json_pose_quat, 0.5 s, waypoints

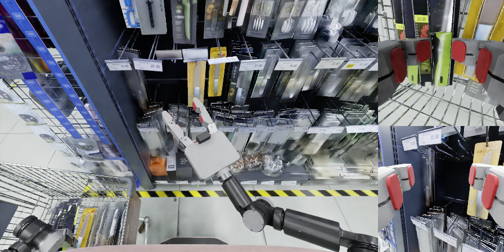R 548 45 994, 85 50 18, 51 -86 0, 106. L 167 605 476, -5 27 -96, 14 -95 -28, 22. Base. Camera 80 1 1461, 64 2 -77, 1 -100 -2
{"right": {"position": [0.548, 0.045, 0.994], "rotation": [0.202, -0.617, -0.168, -0.742], "gripper": 0.106}, "left": {"position": [0.167, 0.605, 0.476], "rotation": [0.139, -0.988, -0.073, 0.014], "gripper": 0.022}, "base": [0.000, 0.000, 0.000]}

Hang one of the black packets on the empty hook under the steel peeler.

{"right": {"rotation": [0.202, -0.617, -0.169, -0.742]}, "left": {"position": [0.155, 0.593, 0.534], "rotation": [0.136, -0.987, -0.091, 0.007]}}
